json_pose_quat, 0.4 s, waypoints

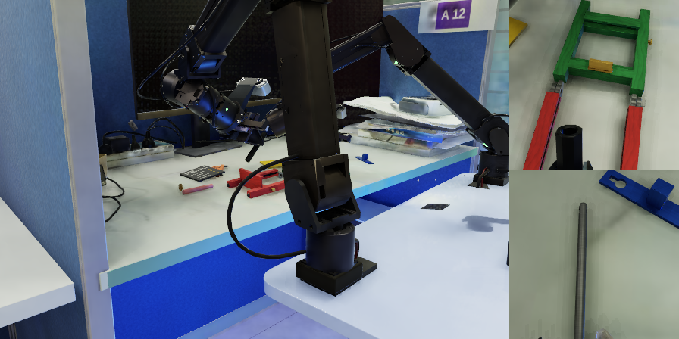R 352 -153 32, 9 -70 -71, -99 -10 -3, 24. L 317 136 106, 1 -82 -57, -100 -2 1, 11. Camera -294 702 267, 71 -65 -26, -68 -74 0
{"right": {"position": [0.352, -0.153, 0.032], "rotation": [0.244, 0.683, -0.625, 0.290], "gripper": 0.024}, "left": {"position": [0.317, 0.136, 0.106], "rotation": [0.327, 0.633, -0.620, 0.327], "gripper": 0.011}}

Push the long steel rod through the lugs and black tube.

{"right": {"position": [0.354, -0.164, 0.019], "rotation": [0.261, 0.685, -0.620, 0.281]}, "left": {"rotation": [0.328, 0.634, -0.620, 0.327], "gripper": 0.000}}
